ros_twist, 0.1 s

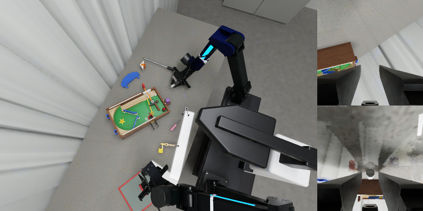R 370 -236 12, 44 63 -64, -83 56 -2, 30. L 326 313 218, 77 0 -64, 36 82 44, 30. Camera 303 190 962, 11 -26 -96, -92 -39 0

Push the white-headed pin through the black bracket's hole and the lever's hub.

right_twist: {linear: {x: 0.000, y: 0.000, z: 0.000}, angular: {x: 0.00, y: 0.00, z: 0.00}}
right_gripper: {position: 0.026}
left_twist: {linear: {x: 0.000, y: 0.000, z: 0.000}, angular: {x: 0.00, y: 0.00, z: 0.00}}
left_gripper: {position: 0.030}
